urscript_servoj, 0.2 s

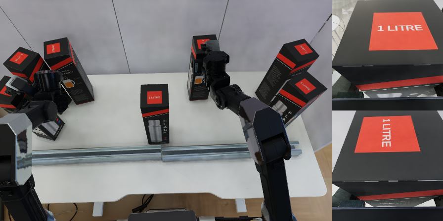R joints 19 137 -101 -18 -14 5, 612 -164 253, 96 6 -28, 7 -100 0, 84. L joints 1 122 -79 -2 65 -38, 445 486 252, 30 91 -27, 95 -32 -1, 87. Camera 21 -11 891, 49 0 -87, -3 -100 -1
servoj([0.3367, 2.3974, -1.7712, -0.3084, -0.2433, 0.0893]) # right
rq_move(33) # right
servoj([0.0094, 2.1218, -1.3701, -0.0320, 1.1430, -0.6614]) # left
rq_move(25) # left

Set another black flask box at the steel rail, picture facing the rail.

servoj([0.3363, 2.3793, -1.8555, -0.2152, -0.2429, 0.0904]) # right
rq_move(52) # right
servoj([0.0088, 2.0969, -1.4539, 0.0631, 1.1492, -0.6552]) # left
rq_move(44) # left
